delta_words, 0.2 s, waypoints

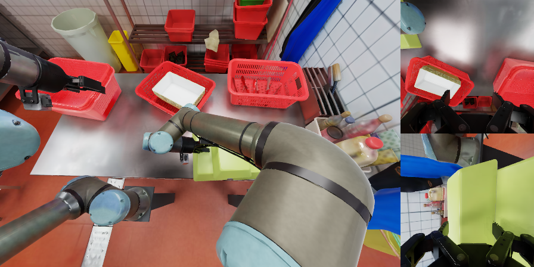R 58 620 204, 91 41 4, -41 91 -2, 87. L -385 346 326, 2 88 47, -100 0 4, 87. Camera 753, -1 91 41, 100 1 0

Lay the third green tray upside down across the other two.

R left 2 up 5 tipaway 0
